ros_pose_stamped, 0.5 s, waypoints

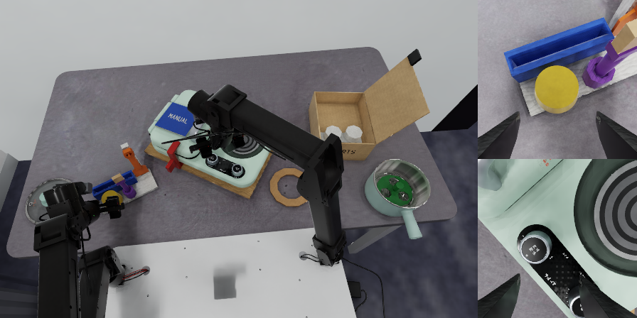R 285 -18 159, 11 11 -99, 29 -95 -7, 49. L 182 331 93, 57 3 -82, 4 -100 0, 65. Camera -146 -44 865, 50 -3 -87, -9 -100 -1
right_pose: {position: {x: 0.2851, y: -0.0183, z: 0.1588}, orientation: {x: -0.986, y: -0.146, z: -0.063, w: 0.046}}
right_gripper: {position: 0.0495}
left_pose: {position: {x: 0.1820, y: 0.3314, z: 0.0929}, orientation: {x: -0.954, y: -0.021, z: -0.299, w: 0.008}}
left_gripper: {position: 0.0654}

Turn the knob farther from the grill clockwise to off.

right_pose: {position: {x: 0.2580, y: -0.0523, z: 0.1472}, orientation: {x: -0.893, y: -0.450, z: -0.020, w: 0.007}}
right_gripper: {position: 0.0499}
left_pose: {position: {x: 0.1820, y: 0.3314, z: 0.0928}, orientation: {x: -0.954, y: -0.021, z: -0.299, w: 0.008}}
left_gripper: {position: 0.0660}
